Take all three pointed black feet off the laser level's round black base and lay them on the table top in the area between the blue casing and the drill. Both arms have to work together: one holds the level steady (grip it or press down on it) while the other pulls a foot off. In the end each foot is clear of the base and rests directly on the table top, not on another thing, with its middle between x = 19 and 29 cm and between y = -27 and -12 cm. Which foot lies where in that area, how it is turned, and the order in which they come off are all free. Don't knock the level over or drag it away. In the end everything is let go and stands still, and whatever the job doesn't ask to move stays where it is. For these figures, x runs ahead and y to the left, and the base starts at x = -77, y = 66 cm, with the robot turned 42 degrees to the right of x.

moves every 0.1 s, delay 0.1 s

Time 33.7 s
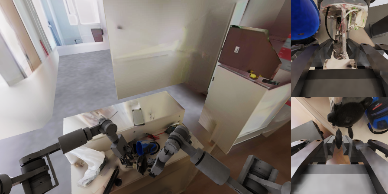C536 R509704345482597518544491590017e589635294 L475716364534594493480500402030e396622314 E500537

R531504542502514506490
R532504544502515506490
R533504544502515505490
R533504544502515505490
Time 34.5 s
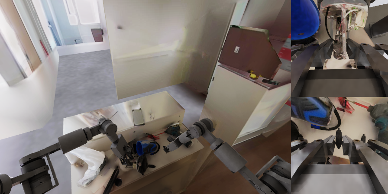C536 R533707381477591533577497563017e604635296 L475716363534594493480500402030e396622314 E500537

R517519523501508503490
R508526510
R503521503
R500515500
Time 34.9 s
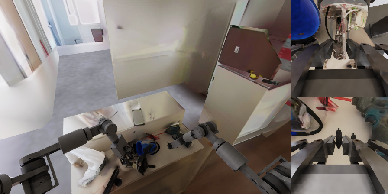C536 R542716392477590538585500552017e606635297 L475716363534594493480500402030e396622314 E500537

R500511500
R499509500
R500505500
hold
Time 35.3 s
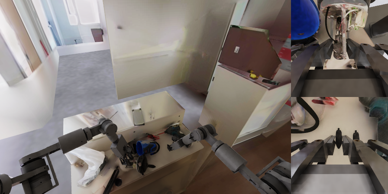C536 R542720392477590538585500552017e606635297 L475716363534594493480500402030e396622314 E500537

hold
hold
R499500500500500500514
R500500500500500500514
R500500500500500500513
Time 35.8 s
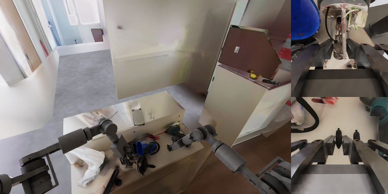C536 R542721392477590538585500552017e606635297 L475716363534594493480500402030e396622314 E500537

R500500500500500500505
hold
hold
hold
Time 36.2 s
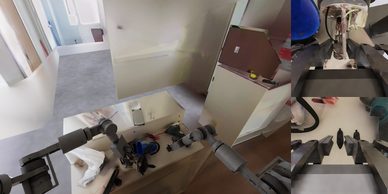C536 R542721392477590538585500552029e605635297 L475716363534594493480500402030e396622314 E500537

R500490500
R500480500
R497472497
R495466494
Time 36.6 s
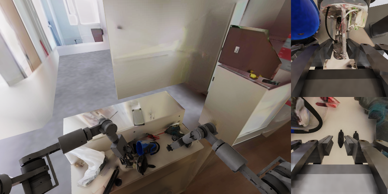C536 R542717391477590537585500553029e606635297 L475716363534594493480500402030e396622314 E500537

R485478483500488498500
R477491474500477497500
R471497468499476497500
R469500465500476496500
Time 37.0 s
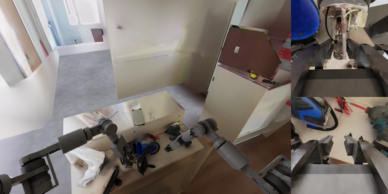C536 R534708382472591531572498570029e607634298 L475716364534594493480500402030e396622314 E500537

R467499465500475497506
R467499464499475497506
R470499467500477497505
R472499470500479497500
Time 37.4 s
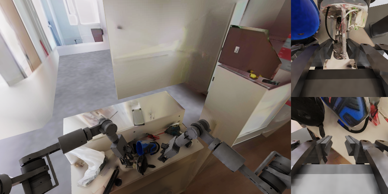C536 R520707367467592520540495592033e605634299 L475716364534594493480500402030e396622314 E500537

R480500478500485498500
R487499486500490499500
R494500493500496499500
Re495501497
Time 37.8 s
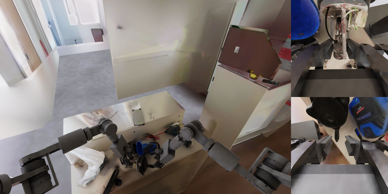C536 R513707358466593513520494598033e601633301 L475716364534594493480500402030e396622314 E500537

hold
hold
hold
hold
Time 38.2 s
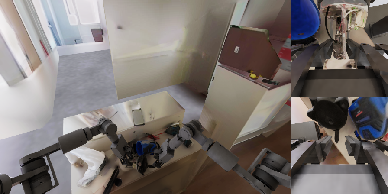C536 R512706359466593513520493598033e600633300 L475716364534594493480500402030e396622314 E500537

R499507497500501500500
R498515495500503500500
R497518497
R494518501
R494514502
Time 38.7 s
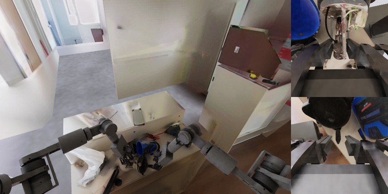C536 R511713358466593514522494597033e599634298 L475716364534594493480500402030e396622314 E500537

R496510501
R497510501
R496510501
R497505501500499500467
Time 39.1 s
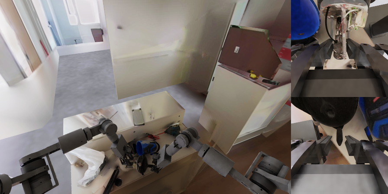C536 R510719357467593513522494597033e597634298 L475716364534594493480500402030e396622314 E500537

R499501500500499500467
R500500500500500500478
R500500500500500500485
R500500500500500500485
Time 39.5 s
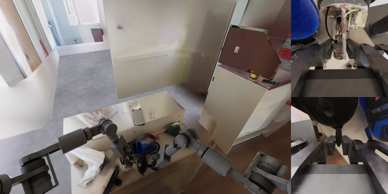C536 R509719358467593514522494597016e596634298 L475716363534594492480499402030e396622314 E500537

R500500500500500500485
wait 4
R504499499
R507499498
R509499497
R510498497
R513498497
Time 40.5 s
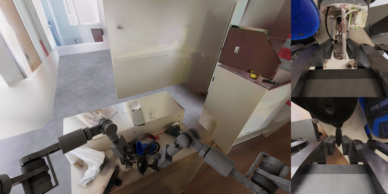C536 R512718358467593514521493597015e599635297 L475716363534594493480499402030e396622314 E500537

R515499497
R509500498
R503500500
hold
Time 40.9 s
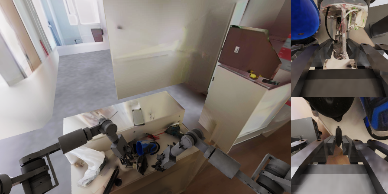C536 R516718357467593514522493597015e603635296 L475716363534594493480499402030e396622314 E500537

hold
R503491506
R506483511
R511482519500506501490
R514482525500511502490
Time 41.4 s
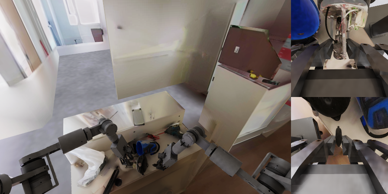C536 R518716358467594513522494597015e604635297 L475716363534594493480499402030e396622314 E500537

R515489525500517502490
R514495524500523503490
R514498524500524504490
R514499524500524504490
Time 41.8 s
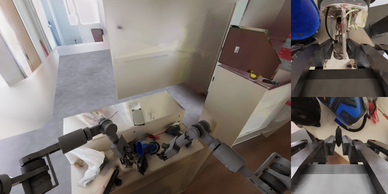C536 R523709370468592522547495588015e605634298 L475716363534594493480499402030e396622314 E500537

R514499523501525504490
R513500522501525503490
R511504518500520503490
R508505515500516503490
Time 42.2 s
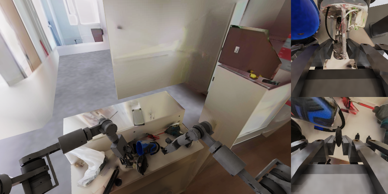C536 R530709381474590535579499561015e603636294 L475716363534594493480499402030e396622314 E500537

R506516509500509501490
R503526505
R501521502
R500512501
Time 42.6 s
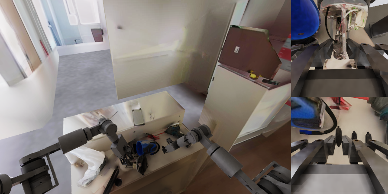C536 R532715385477589538586500552015e601636293 L475716363534594493480499402030e396622314 E500537

R500510500
R499508500
R500504500
hold
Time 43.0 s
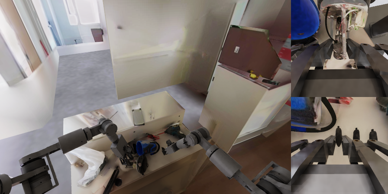C536 R532720385477590538586500552015e600637293 L475716363534594493480499402030e396622314 E500537

hold
hold
R500500500500500500516 L500500500500500500521
R500500500500500500515 L500500500500500500521
R500500500500499500514 L500500500500500500519
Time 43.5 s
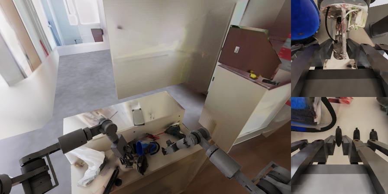C536 R532720385477589538586500552016e600637293 L475716363534594493480499402030e396622314 E500537

L500500500500500500505
hold
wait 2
R500490500 L498492500
R500480500 L495485501
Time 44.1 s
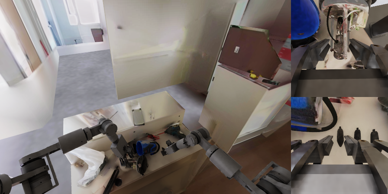C536 R532720385476590538585500553029e600637293 L475716363534594493480499402049e396622314 E500537

R502471496 L493482502
R504464492 L492480502
R508463480 L490474502
R512463469 L488469502
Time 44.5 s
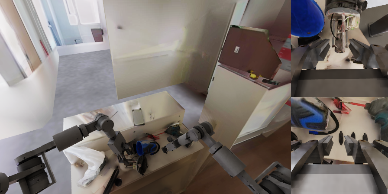C536 R532706381476589538585501553029e603637292 L471707364534594493480499402049e391621315 E500537

R513464467 L487468503
R513466468 L487467503
R510476476 L491475503
R507484484 L494483502
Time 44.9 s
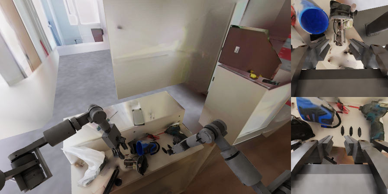C536 R537691368476589538585500553029e608639286 L466694365534594493480500402049e385620317 E500537

R504492492 L497491501
R501498498 L499498500
hold
hold
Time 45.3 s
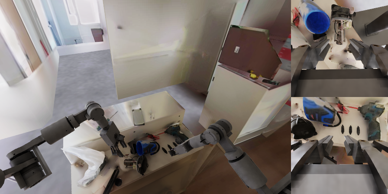C536 R539688365476589538585500553029e610640285 L465690366534594493480500402049e384619318 E500537

hold
hold
hold
hold
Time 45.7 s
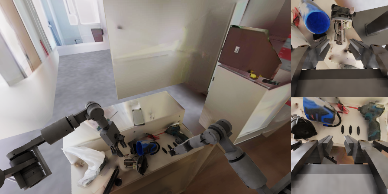C536 R539688365476589538585500553029e610640285 L465690366534594493480500402049e384619318 E500537

hold
hold
hold
hold
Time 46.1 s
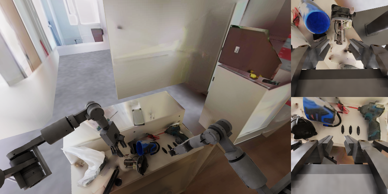C536 R539688365476589538585500553029e610640285 L465690366534594493480500402049e384619318 E500537

hold
hold
hold
hold
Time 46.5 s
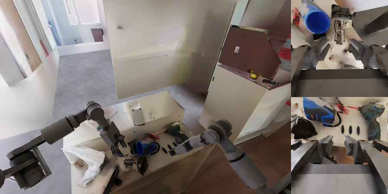C536 R539688365476589538585500553029e610640285 L465690366534594493480500402049e384619318 E500537

done
